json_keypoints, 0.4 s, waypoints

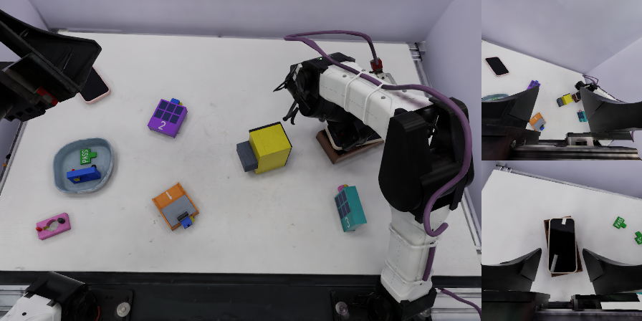R 401 -285 88, 21 -84 -50, -97 -25 1, 94. L 269 214 416, 97 -22 -9, -13 -83 55, 95. Camera -2 8 698, 44 -3 -90, 0 -100 3
{"right": {"points": [375.1, -184.3, 148.2, 455.9, -270.8, 88.1, 345.8, -299.4, 88.7]}, "left": {"points": [152.2, 239.6, 427.7, 261.4, 166.3, 447.7, 276.3, 261.1, 384.9]}}

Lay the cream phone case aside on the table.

{"right": {"points": [380.2, -195.9, 121.5, 463.7, -280.7, 62.2, 353.5, -310.9, 60.4]}, "left": {"points": [152.2, 239.6, 427.7, 261.4, 166.3, 447.8, 276.3, 261.2, 385.1]}}
